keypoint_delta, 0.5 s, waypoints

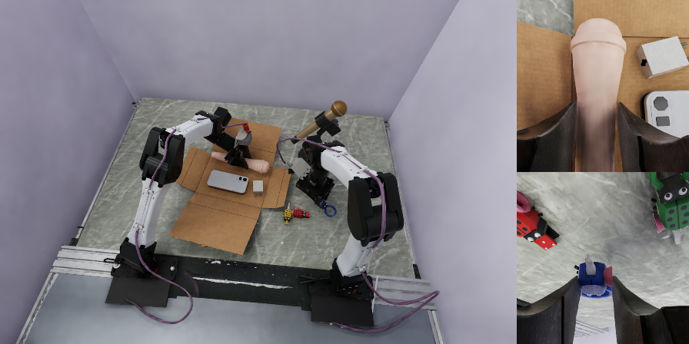R 236 866 422, 3 100 -2, 65 -1 76, 30. L -18 884 588, 84 46 -30, -28 -11 -95, 35. Camera 924, 2 85 53, 100 -2 0

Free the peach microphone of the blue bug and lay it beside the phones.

R520519502538496498502497449 L500498499511502536491494468
